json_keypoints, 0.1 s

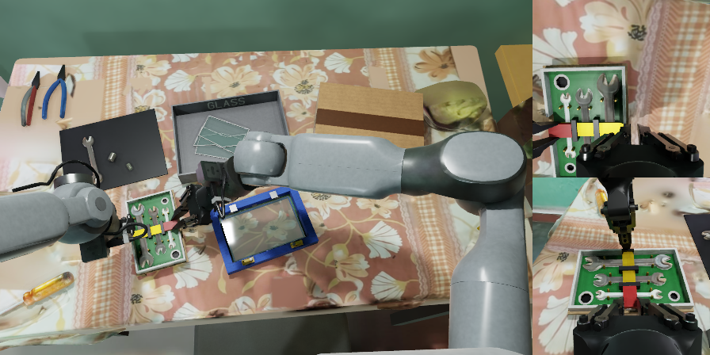R 399 223 39, -16 65 -74, 97 24 0, 20. L 371 330 33, 10 3 -99, -24 97 1, 11. Camera 117 26 916, 41 -1 -91, -4 -100 0
{"right": {"points": [417.9, 144.7, 128.3, 379.5, 217.9, 39.0, 418.1, 227.5, 39.2]}, "left": {"points": [358.4, 326.2, 152.3, 367.0, 345.1, 33.0, 374.5, 314.8, 32.9]}}

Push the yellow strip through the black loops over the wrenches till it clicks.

{"right": {"points": [418.1, 145.1, 128.3, 373.8, 216.9, 39.1, 424.2, 229.3, 39.2]}, "left": {"points": [358.6, 326.3, 152.3, 367.2, 344.6, 33.1, 374.6, 315.0, 33.0]}}
